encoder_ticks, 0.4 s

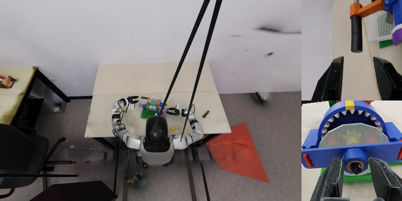R joints -35 -56 39 21 57 -13 66, 296 -99 99, 17 96 -21, 98 -18 -5, 28. L joints -45 50 -4 37 -1 -53 -65, 367 151 172, 49 -80 -35, -49 8 -87, 33. Camera -179 24 1119, 49 2 -87, 1 -100 -1
1649,1406,2494,2282,2701,1898,2794,28,1535,2616,1999,2466,2042,1444,1307,33

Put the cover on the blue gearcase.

1643,1410,2498,2285,2695,1899,2795,0,1535,2616,1999,2466,2042,1444,1307,32
